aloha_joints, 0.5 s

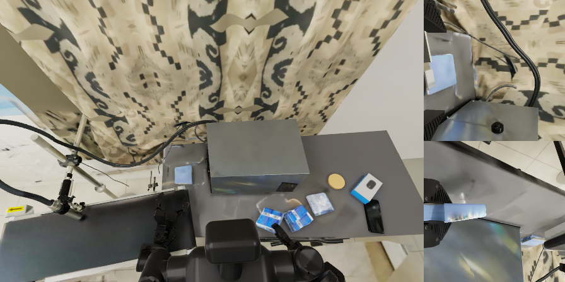R joints 96 -30 -26 -140 69 -12 -15, 162 -255 108, 79 39 -47, 43 21 88, 21. L joints 48 14 9 -142 14 14 -4, 368 228 145, 95 -16 -28, -16 -99 0, 108. Camera 6 36 1298, 49 -1 -87, -7 -100 -2
[0.845, 0.241, 0.155, -2.482, 0.239, 0.252, -0.065, 1.00, 1.682, -0.517, -0.461, -2.441, 1.207, -0.206, -0.266, 0.20]

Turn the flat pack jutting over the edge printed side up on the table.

[0.845, 0.241, 0.155, -2.482, 0.239, 0.252, -0.065, 1.00, 1.634, -0.582, -0.474, -2.387, 1.187, -0.233, -0.279, 0.10]
